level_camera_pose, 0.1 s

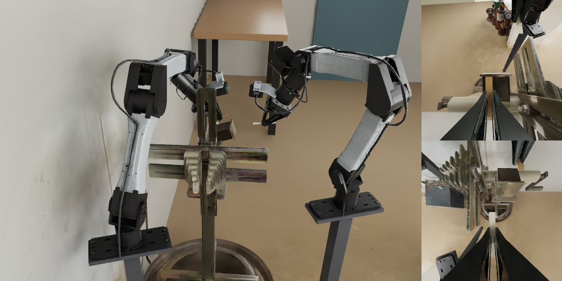R 168 619 1152, -49 87 8, 9 -3 99, 10. L 25 637 1224, 68 73 -3, -8 4 -100, 10. Camera 1763, 0 51 86, 100 0 0
R542655538451587508509497599010 L506659556568573497492504400010

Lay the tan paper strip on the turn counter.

R542655538451587507509497599007 L509662556570572496492501400008
